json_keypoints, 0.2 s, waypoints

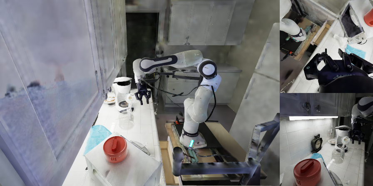R 382 -41 470, -15 49 -86, 87 47 11, 52. Camera 454 827 999, -3 -89 -45, -100 4 0
{"arm": {"points": [400.9, -99.8, 573.5, 350.7, -58.5, 466.3, 413.9, -24.4, 474.3]}}

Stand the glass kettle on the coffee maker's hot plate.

{"arm": {"points": [419.3, -226.1, 546.8, 382.6, -145.7, 457.9, 454.3, -140.1, 462.7]}}
